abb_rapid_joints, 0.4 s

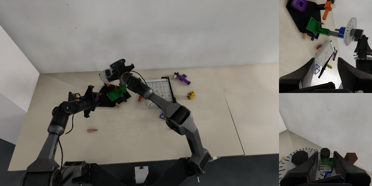R joints 43 122 -112 -39 20 40, 498 102 263, 80 46 -38, 51 -86 4, 29. L joints -4 67 -50 -42 41 -40, 315 194 241, 61 -45 -65, 60 -27 75, 44. Camera -130 5 992, 53 -3 -85, -6 -100 0
T_ROB_R: MoveAbsJ [43.3,121.6,-111.7,-39.2,20.2,39.9], vmax, fine, tool0;
T_ROB_R: g_MoveTo 29.2;
T_ROB_L: MoveAbsJ [-3.6,66.9,-50.0,-41.7,41.1,-39.6], vmax, fine, tool0;
T_ROB_L: g_MoveTo 44.5;

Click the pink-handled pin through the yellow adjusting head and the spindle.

T_ROB_R: MoveAbsJ [43.1,121.3,-112.1,-37.5,19.0,39.3], vmax, fine, tool0;
T_ROB_L: g_MoveTo 45.1;
